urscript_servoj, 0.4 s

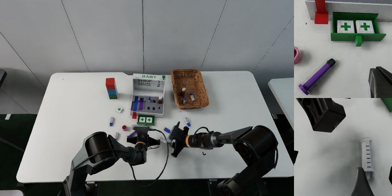R joints 32 98 -25 -51 -19 23, 235 -100 56, 29 50 -81, 86 -51 0, 36. L joints -64 116 -40 -70 -38 19, 273 34 54, 70 -17 -69, -15 -98 8, 0. Camera -89 43 963, 55 -2 -84, -2 -100 1
servoj([0.5507, 1.7176, -0.4347, -0.8943, -0.3260, 0.4007]) # right
rq_move(161) # right
servoj([-1.1232, 2.0174, -0.7069, -1.2261, -0.6700, 0.3237]) # left
rq_move(255) # left

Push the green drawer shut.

servoj([-1.0711, 2.1225, -0.8097, -1.2605, -0.7118, 0.4143]) # left
